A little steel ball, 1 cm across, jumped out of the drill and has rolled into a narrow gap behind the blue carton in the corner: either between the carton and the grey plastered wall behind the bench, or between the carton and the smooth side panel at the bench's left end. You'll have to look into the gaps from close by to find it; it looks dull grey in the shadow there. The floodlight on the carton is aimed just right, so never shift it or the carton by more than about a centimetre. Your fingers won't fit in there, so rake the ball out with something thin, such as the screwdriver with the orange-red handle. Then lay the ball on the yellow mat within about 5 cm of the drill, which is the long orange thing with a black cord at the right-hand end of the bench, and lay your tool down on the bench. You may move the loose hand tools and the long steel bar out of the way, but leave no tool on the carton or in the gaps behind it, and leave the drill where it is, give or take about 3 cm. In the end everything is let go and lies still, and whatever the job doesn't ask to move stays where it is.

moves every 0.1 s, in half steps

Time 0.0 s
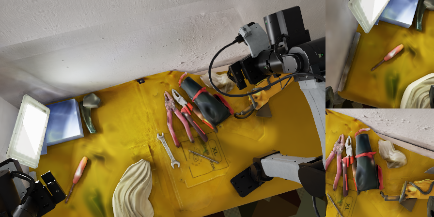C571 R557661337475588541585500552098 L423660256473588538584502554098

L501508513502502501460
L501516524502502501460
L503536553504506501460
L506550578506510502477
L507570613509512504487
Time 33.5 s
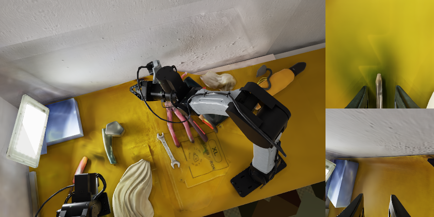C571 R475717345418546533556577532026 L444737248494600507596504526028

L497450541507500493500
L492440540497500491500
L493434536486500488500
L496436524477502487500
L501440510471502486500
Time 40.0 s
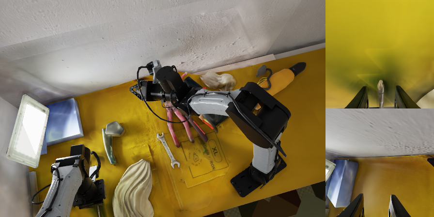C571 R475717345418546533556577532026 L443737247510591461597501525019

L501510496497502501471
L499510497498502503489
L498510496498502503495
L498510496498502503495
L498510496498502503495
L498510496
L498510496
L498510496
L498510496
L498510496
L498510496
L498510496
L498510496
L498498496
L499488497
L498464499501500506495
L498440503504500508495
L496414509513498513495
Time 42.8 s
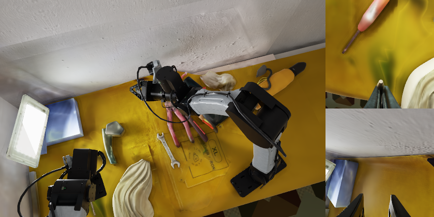C571 R475717345418546533556577532026 L441706259475597508590520538005

L467426589562482541495
L466424595563482542495
L463420598566482542495
L464416597566482542495
L466416595567482540495
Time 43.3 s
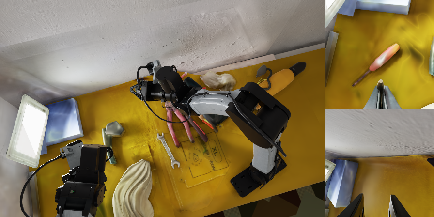C571 R475717345418546533556577532026 L437697273454583532582526550005

L466416595567484540495
L466420595565484539495
L462426600561484538495
L461432609556486535495
L457446615549488531495
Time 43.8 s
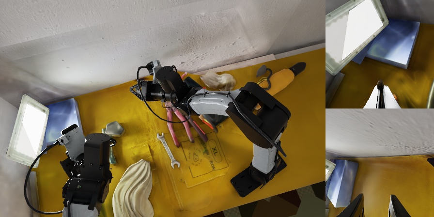C571 R475717345418546533556577532026 L432690289438560550574525562005

L455450621546490528495
L448446624545488526495
L448436631548490525495
L451430631549490523495
L452430626549492523495
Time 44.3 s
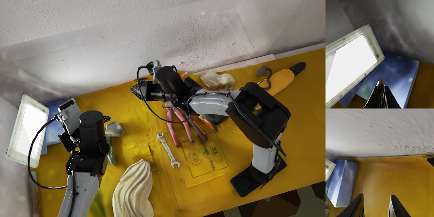C571 R475717345418546533556577532026 L423691310429543556569525568005

L452440615544492520495
L454450604541492518495
L456464588536492514495
L457478575533494512495
L458488563528494509495
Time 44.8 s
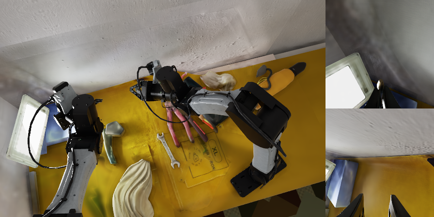C571 R475717345418546533556577532026 L414693327425531558565522573005

L461494558526496508495
L466492554524498507495
L473494552523500506495
L480490544522500503495
L486486539521500502495
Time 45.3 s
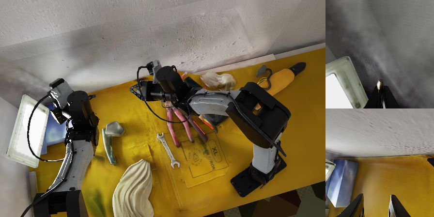C571 R475717345418546533556577532026 L408701333423528558563522574005

L492478531521502502495
L494474527521502502495
L497470522518500502495
L498470521518500502495
L499470519518500502495
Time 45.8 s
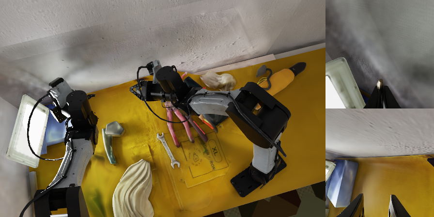C571 R475717345418546533556577532026 L407702335423527559564520574005

L499470519518500502495
L499470516516500501495
L501472517516500501495
L500474514513500502495
L501480510511500502495
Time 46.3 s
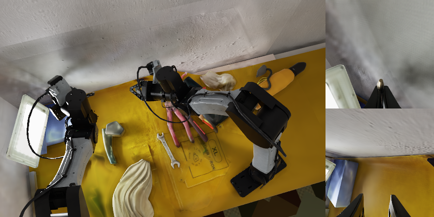C571 R475717345418546533556577532026 L407699337423523560564517575005

L499490504
hold
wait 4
L497506498
L493508496
L490512493
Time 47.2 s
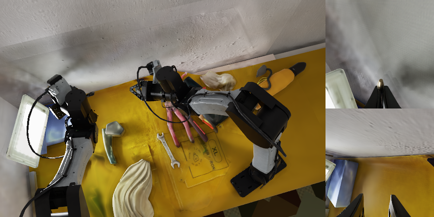C571 R475717345418546533556577532026 L407698337423521561564515576005

L487516491
L485520490
L489524491
L489528491
L489530491
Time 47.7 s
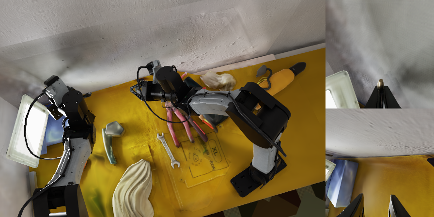C571 R475717345418546533556577532026 L404698337423520560563514576005

L488532489494502501495
L491530489
L491530489
L492528490
L491528489
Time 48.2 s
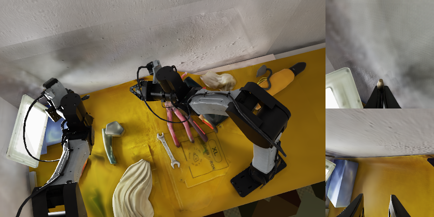C571 R475717345418546533556577532026 L402700336422520560563515576005

L492526490
L494530491
L496532492
L496536492
L496532492
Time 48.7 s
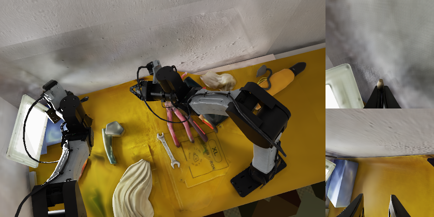C571 R475717345418546533556577532026 L401703335422520560563516576005

L496532492
L497532493
L497534491
L497532491
L497532491
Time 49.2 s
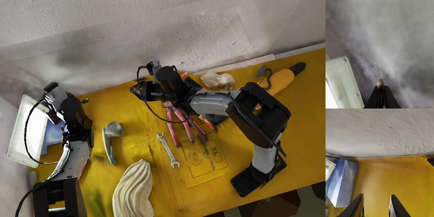C571 R475717345418546533556577532026 L401706335423520560563516576005

L496530492
L496534492
L497532491
L498532492
L498532492
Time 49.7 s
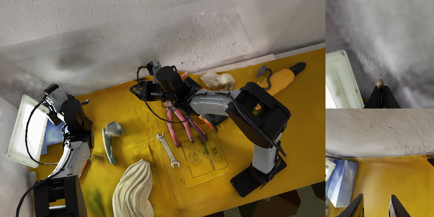C571 R475717345418546533556577532026 L400709335423520560563516576005

L498532492
L498532492
L499532490
L498532492
L499534490
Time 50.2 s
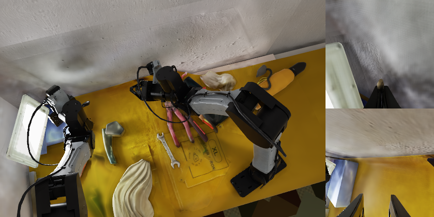C571 R475717345418546533556577532026 L400712335423519560563515576005

L499532490
L499532490
L498532492
L498536492
L499532490
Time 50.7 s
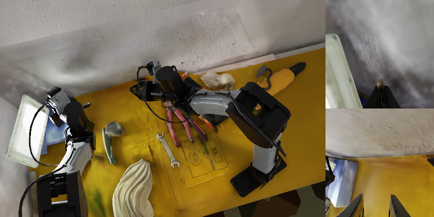C571 R475717345418546533556577532026 L400714335423519560563515576005

L499534490494500498495
L499538490493500500495
L499538490491500499495
L500500500500500500495
hold
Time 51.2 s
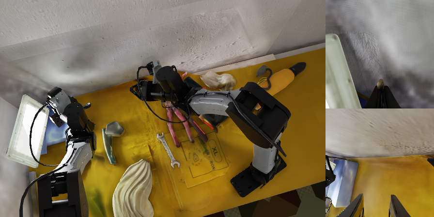C571 R475717345418546533556577532026 L400714335422517561563514577005

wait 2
L522500507496500499495
L542500516491502496495
L580500524490508493495
L615502529492514490495
L651502536496520488495
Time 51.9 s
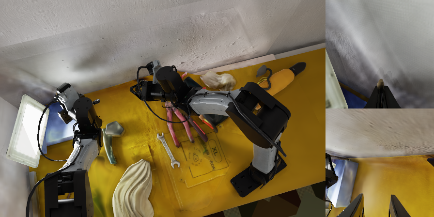C571 R475717345418546533556577532026 L410714339424521562565516574005

L669500538497524486495
L669498531497526483495
L666496522498526482495
L616474498497522483495
L571448480496518488495
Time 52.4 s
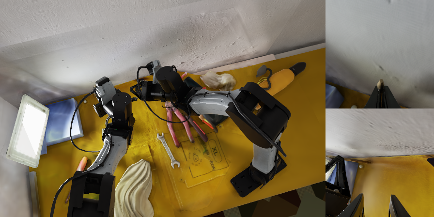C571 R475717345418546533556577532026 L442714345438527574578512561005

L539426459497516491495
L522406445499514494495
L516422458501510496495
L514448476502506497495
L509482487
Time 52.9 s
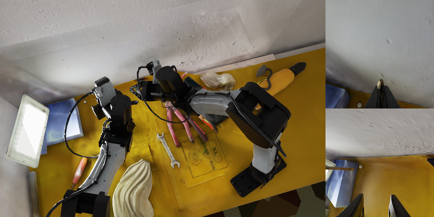C571 R475717345418546533556577532026 L444701339443528577582509557005

L508500488496504499495
L508500488
L508498488
L507494490
L506484494
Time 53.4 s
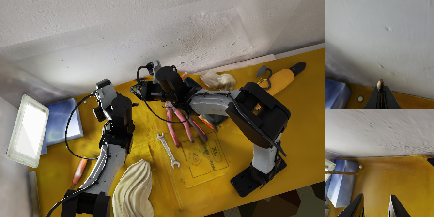C571 R475717345418546533556577532026 L445704338444531577582512555005

L504478498
L500484500
L498494499
hold
L498504499
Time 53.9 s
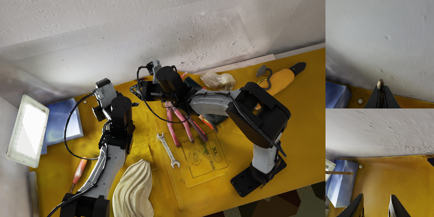C571 R475717345418546533556577532026 L445701338444529578583510555005

L499504502
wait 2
L498496492496500495495
L497492483492500494495
L493478460482504488495
L491464438475506483495
